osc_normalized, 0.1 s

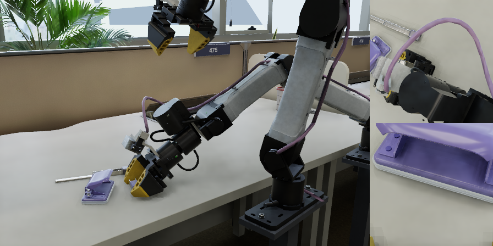R 309 389 12, 32 76 -57, 92 -39 -1, 68. L 277 278 322, 49 2 -87, 0 -100 -2, 94. Camera -340 845 380, 69 -67 -27, -69 -72 0

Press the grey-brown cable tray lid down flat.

[0.031, -0.095, 0.057, 0.004, -0.008, -0.030, -0.43, 0.000, 0.000, 0.000, 0.000, 0.000, 0.000, -1.00]
